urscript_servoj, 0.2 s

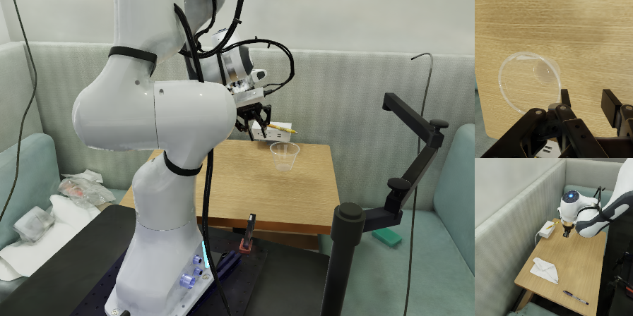R joints 27 27 -25 -124 -18 152 10, 573 -21 124, 6 -31 -95, -16 93 -32, 38. Camera -501 -299 679, 82 27 -50, 31 -95 0
servoj([0.4693, 0.4743, -0.4287, -2.1719, -0.3056, 2.6555, 0.1670])
rq_move(144)

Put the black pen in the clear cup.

servoj([0.5068, 0.4315, -0.4170, -2.2554, -0.2919, 2.6821, 0.2254])
rq_move(145)
